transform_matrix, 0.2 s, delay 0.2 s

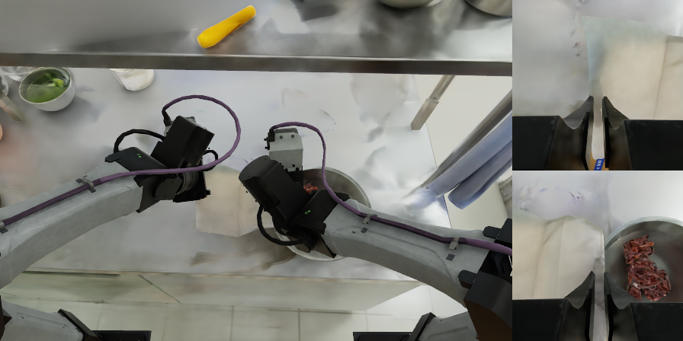R 310 -55 198, 79 6 -62, 9 -100 1, 9. L 310 117 186, 52 -4 -85, 9 -99 10, 9. Camera -4 -19 843, 48 1 -88, 0 -100 -1
right matrix: 0.612 0.089 0.786 0.310 0.062 -0.996 0.065 -0.055 0.788 0.009 -0.615 0.198; gripper: 0.009
left matrix: 0.848 0.089 0.523 0.310 0.130 -0.991 -0.042 0.117 0.514 0.104 -0.852 0.186; gripper: 0.009

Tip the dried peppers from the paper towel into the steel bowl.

right matrix: 0.534 -0.112 0.838 0.352 -0.145 -0.989 -0.039 0.050 0.833 -0.101 -0.544 0.148; gripper: 0.000
left matrix: 0.787 -0.118 0.605 0.378 -0.017 -0.985 -0.171 0.205 0.616 0.124 -0.778 0.148; gripper: 0.000
